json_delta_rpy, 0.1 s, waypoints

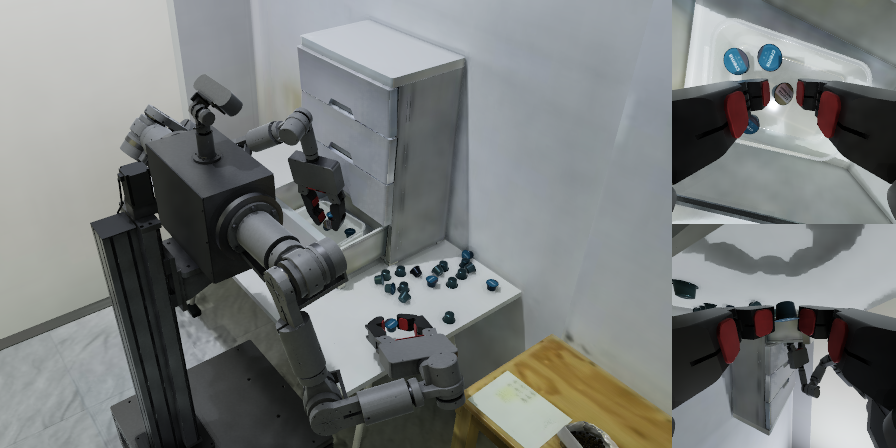R 370 -278 65, 37 86 -35, -92 40 0, 11. L 520 237 61, 24 3 -97, 31 -95 4, 56. Camera -550 -1267 1316, 49 67 -56, 81 -59 0

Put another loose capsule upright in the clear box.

{"right": {"position": {"x": 0.0, "y": 0.5, "z": 0.2}, "rotation": {"roll": 0.0, "pitch": 0.9, "yaw": 0.1}, "grip": 0.02}, "left": {"position": {"x": -17.2, "y": -0.9, "z": 72.1}, "rotation": {"roll": -0.4, "pitch": 0.0, "yaw": -0.3}}}
